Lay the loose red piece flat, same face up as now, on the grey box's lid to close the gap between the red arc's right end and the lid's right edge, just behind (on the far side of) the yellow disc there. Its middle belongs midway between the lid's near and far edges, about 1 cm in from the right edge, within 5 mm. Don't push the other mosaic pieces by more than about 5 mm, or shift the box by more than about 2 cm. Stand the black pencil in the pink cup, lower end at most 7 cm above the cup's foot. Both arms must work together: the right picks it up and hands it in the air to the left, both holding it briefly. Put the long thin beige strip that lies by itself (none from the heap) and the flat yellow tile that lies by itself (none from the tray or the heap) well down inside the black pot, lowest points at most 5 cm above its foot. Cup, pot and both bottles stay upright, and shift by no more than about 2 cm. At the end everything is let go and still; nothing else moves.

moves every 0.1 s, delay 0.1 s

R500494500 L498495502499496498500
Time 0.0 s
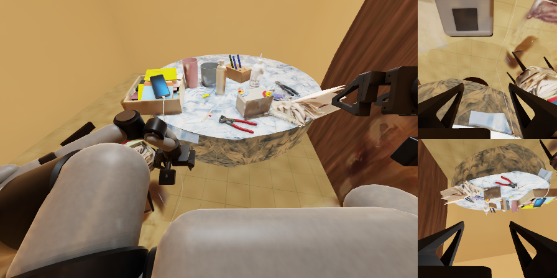C546 R575541317495563577400496496089e617563235 L468615321502600501400502499089e409556260

R500489500 L497489503498492496500
R499485500 L493479507495483491494e492458498
R499483499e504482501 L490472509493478488494e492443496
R499481499e504482502 L484466513493474489492
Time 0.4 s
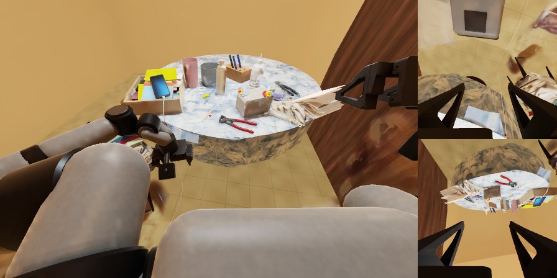C546 R575537317495563578400496496089e618560237 L467609322512599496402511483085e407547259

R497486500 L486466512492474488495
R497488500 L485466512492473489493
R499484500 L485465513492473488495
R499483500 L486466512492473488493
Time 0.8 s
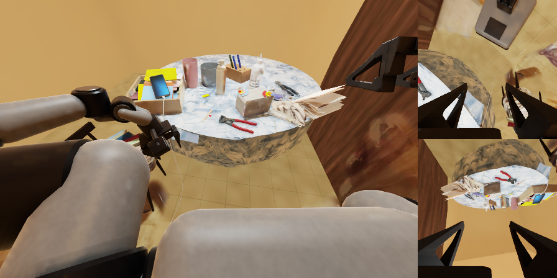C546 R575530317495563577400496496089e619554239 L463595327532594494419524447075e407524256

R498482499 L485466514493473488495
R498481499 L487464514493473487492
R498481499 L487464514493473487495
R498489501 L487465514493473487493
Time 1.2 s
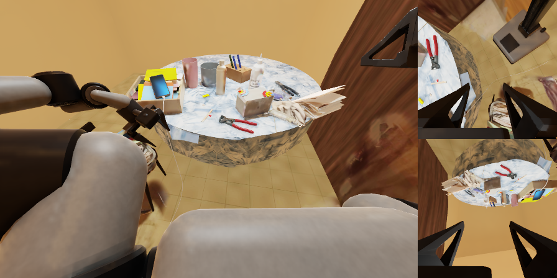C546 R575521317495561579400497496089e620548241 L458581332552586499450529418065e411509252

R499487501 L487462513492473487495
R499481500 L486460515493472488492
R500481500 L487460514492472487495
R500479500 L487459514493473487493
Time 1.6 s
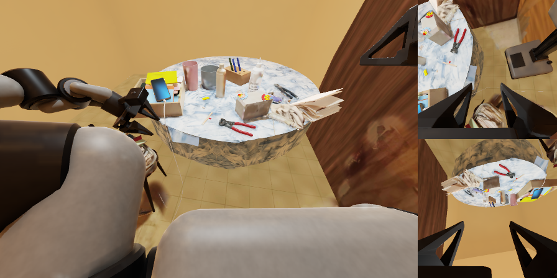C546 R576520316494563577400496496089e620546240 L454572335565575512491524403055e415501248

R500479499e500479501 L486459514493473487495e506468489
R499480499 L486461514493474487493
R499479499 L487462513493474487500
R500478500 L489465512494478490495
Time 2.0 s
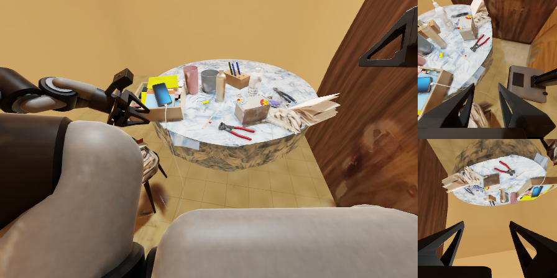C546 R575520315496563578400496498089e619546238 L449564342571563530530511405045e416497245

R500480500 L491472509495482492500
R500484500 L496481505496488493500
R499485499 L499486502497492495500
R500492499 L500492502499496498500
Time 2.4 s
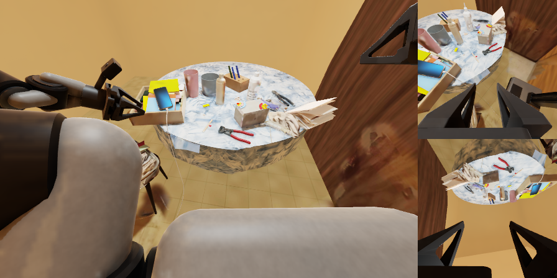C546 R577520316494563578400495496089e622546240 L447562345569558543552502415041e421496242

R501496500 L501497499
L502499500
L502501500
L502501500
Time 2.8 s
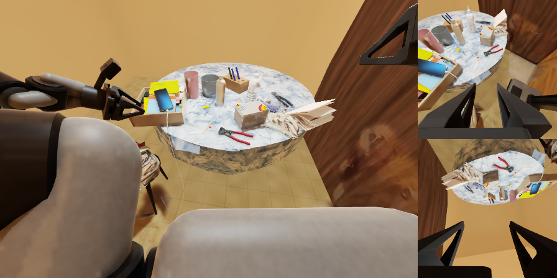C545 R578521317495563577400495497089e622546241 L447562348569558544553501415041e421496245

L502501500
L502500499
L502500500
hold
hold
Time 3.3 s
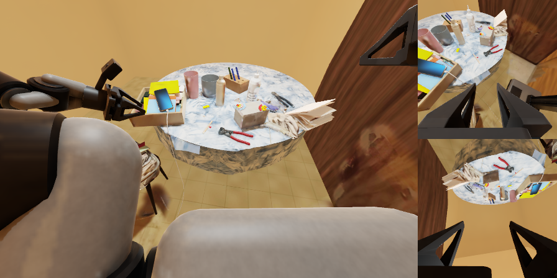C545 R578521317495563577400496498089e622547241 L448563348569558544553501415041e421496245

B505500501
B510500501
B515500501
B518501500
B519501500
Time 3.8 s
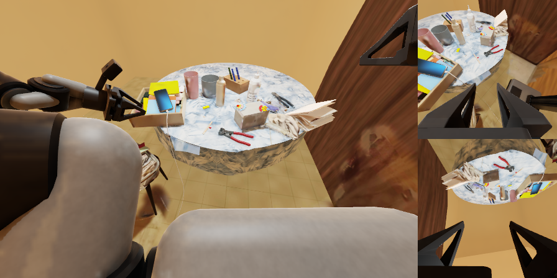C545 R578521318495563577400496498089e622547241 L448563348569558544553500415041e421496246

B519501500
B519501500
B519501500
B519501500
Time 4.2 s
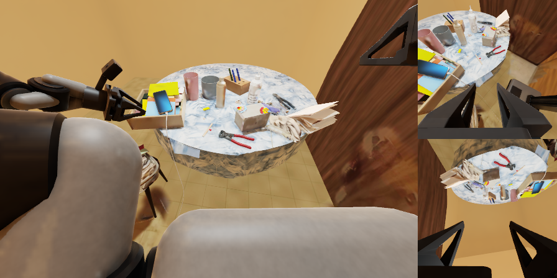C546 R577521316495563577400496497089e620547240 L446563347569558544554500416041e419496244

B519501500
B519501500
B519502500
B519502500
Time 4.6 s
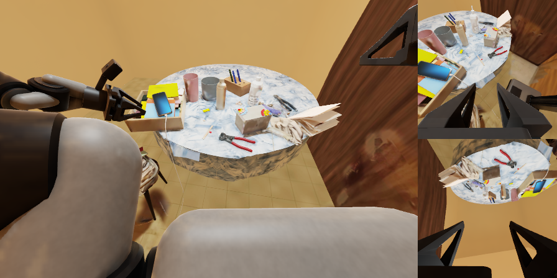C546 R575520319494563577400496496089e620545243 L445562348568558545554500416041e419494245

B519502500
B519501500
B519501500
B519501500
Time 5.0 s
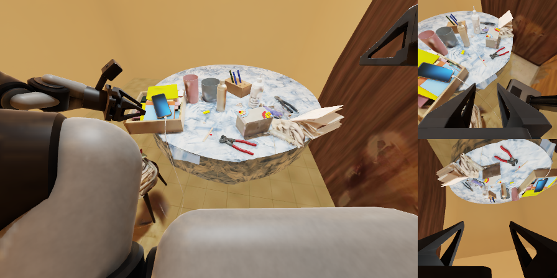C546 R576522317494563577400496496089e620547241 L445564346568558545554500416041e419497243

B519501500
B519501500
B519501500
B519502500
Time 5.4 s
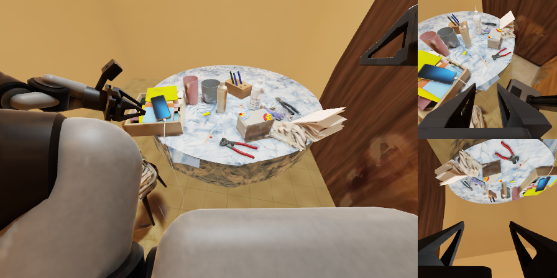C546 R576523316495563577400496497089e620549240 L446566346569558544554500416041e419498244

B519502500
B519502500
B519501500
B519501500
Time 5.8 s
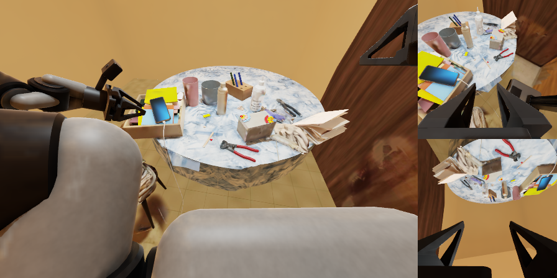C546 R582520317494563577400496495089e627546241 L451562344568558545555500417041e426495241

B519501500
B519501500
B518501500
B518501500
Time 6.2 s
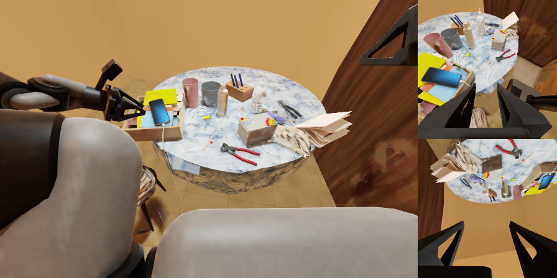C546 R580519317494563577400496496089e625544241 L450561345568558545555500417041e424494242

B519502500
B519502500
B519502500
B519501500
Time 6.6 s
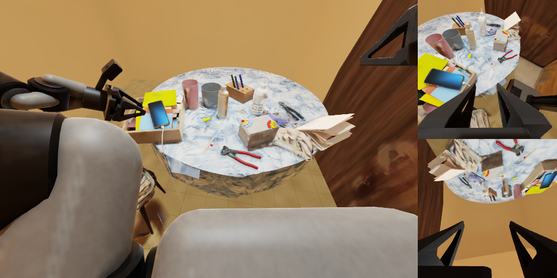C547 R576524313495563577400496497089e620550237 L446566343569558544554500416041e419499241

B519501500
B519501500
B519501500
B519501500
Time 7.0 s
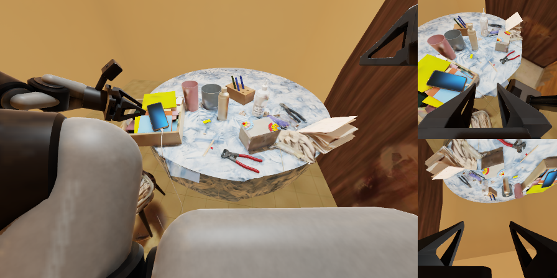C545 R577521318496563577400496498089e620546241 L447563349569558544553500415041e419496246

B519501500
B519502500
B519502500
B519502500
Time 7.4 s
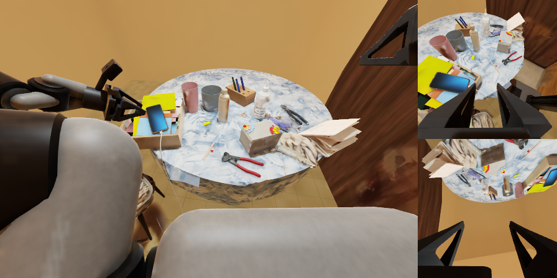C546 R580520316495563577400496496089e625546240 L450562345569558545554500416041e424495242

B519501500
B519501500
B519501500
B519501500
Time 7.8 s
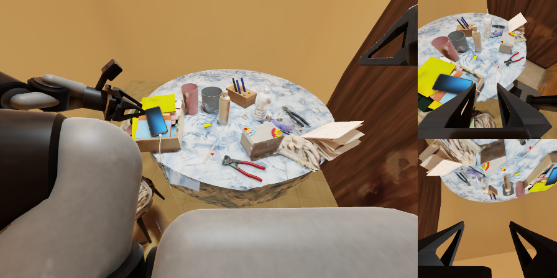C546 R576522318495563577400496497089e620548242 L446564347569558544554500416041e419497245

B519501500
B519501500
B519502500
B519502500
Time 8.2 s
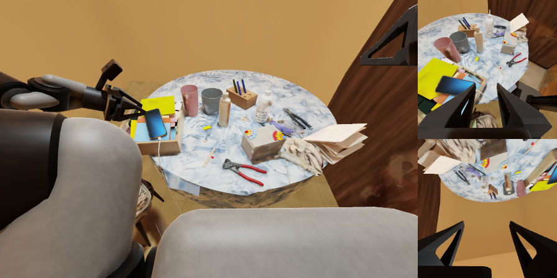C546 R578520317495563577400496497089e622545241 L448562346569558544554500416041e421495244

B519502500
B519501500
B519501500
B519501500
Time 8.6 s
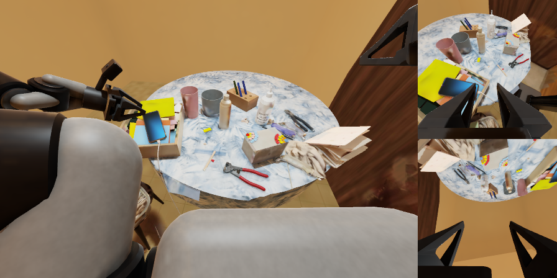C546 R576519316493563577400496495089e622544241 L445561343568558546556500417041e421494240

B519501500
B519501500
B519501500
B519502500
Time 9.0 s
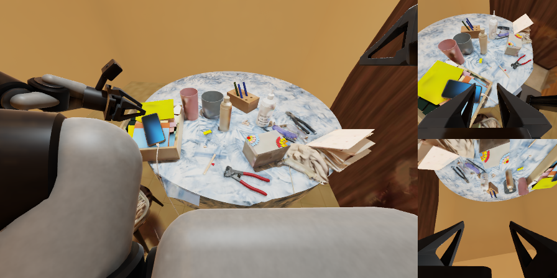C546 R578521317494563577400496495089e623546242 L447563345568558545555500417041e422496242

B519502500
B519502500
B518501500
B518501500
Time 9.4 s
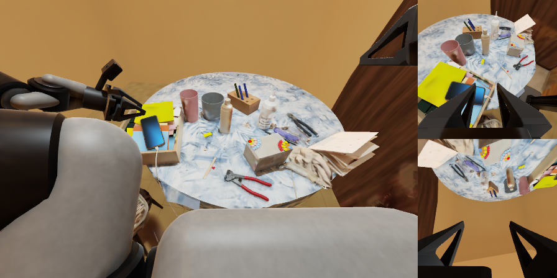C546 R577522317495563577400496497089e620548241 L446564347569558544554500416041e419497245

B519501500
B519501500
B519501500
B519501500
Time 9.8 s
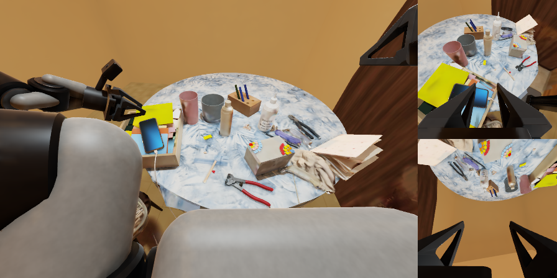C546 R577523316495563577400496497089e621549240 L447565346569558545554500416041e420498243

B519502500
B519502500
B519502500
B519501500
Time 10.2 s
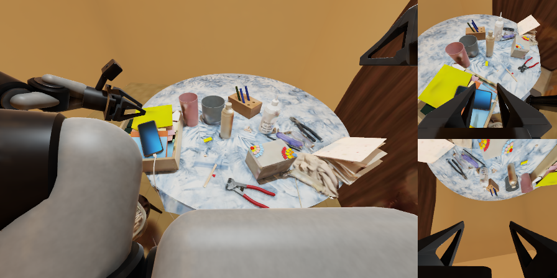C546 R577520317496563577400496498089e621546241 L447562348569558544553500415041e420495245

B514501500
B509501500
hold
hold
